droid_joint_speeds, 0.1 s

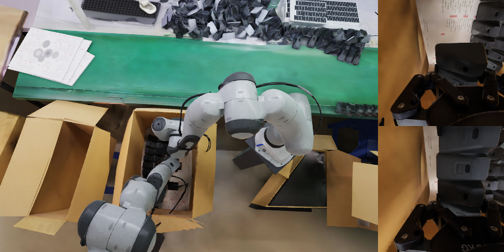R joints 48 41 2 -120 6 152 88, 330 -74 -84, -15 -6 -99, 68 72 -15, 69. L joints -62 40 0 -139 0 200 -18, 252 7 -73, 17 -31 -94, 69 72 -11, 69. Camera 91 12 1198, 20 -17 -97, -64 -77 0

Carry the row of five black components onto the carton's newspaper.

[0.00, 0.30, 0.01, 0.12, -0.02, 0.23, -0.05, 0.67, -0.03, 0.37, 0.02, 0.20, -0.02, 0.16, 0.00, 0.67]
